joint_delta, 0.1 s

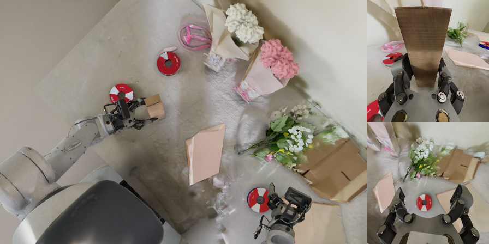R joints -88 -74 112 -118 -57 -25 65, 453 -330 203, 78 24 -58, 28 -96 -2, 121. L joints 110 -85 -96 -90 99 -30 34, 357 200 100, 88 -47 0, -47 -88 0, 63. Camera 276 -26 1368, 10 9 -99, 67 -74 0

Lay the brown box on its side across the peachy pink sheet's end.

L504499498491496497492494
